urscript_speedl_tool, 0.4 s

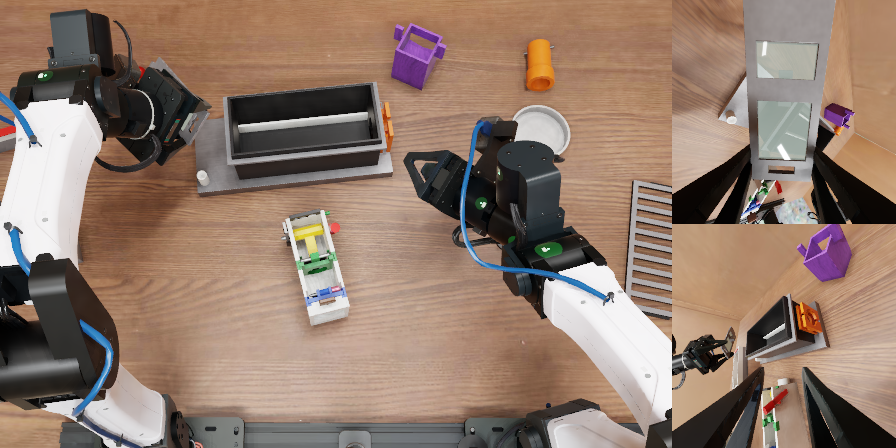R 120 738 322, -58 50 64, 65 76 -1, 40. L -186 737 386, 44 83 35, 55 -56 63, 54. Camera 895, 1 95 31, 100 -1 0

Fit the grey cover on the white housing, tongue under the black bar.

speedl(in_tool([-0.019, -0.041, 0.030, 0.17, -0.21, 0.21]), a=5) # right
rq_move(147) # right
speedl(in_tool([-0.108, 0.025, 0.007, -0.31, -0.16, -0.01]), a=5) # left
rq_move(220) # left
